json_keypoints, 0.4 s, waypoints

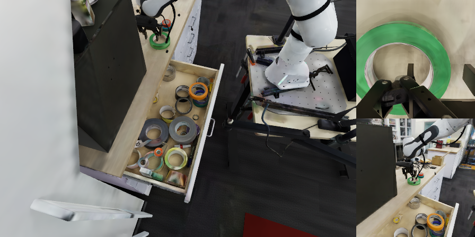R 701 -181 19, -2 0 -100, 98 -18 -2, 59. Camera 479 715 798, 4 -45 -89, -100 -8 0
{"arm": {"points": [704.1, -180.9, 138.9, 662.4, -174.3, 19.8, 740.4, -188.4, 18.1]}}

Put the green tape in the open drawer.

{"arm": {"points": [702.0, -181.3, 138.0, 683.9, -178.2, 18.1, 718.9, -184.5, 17.9]}}
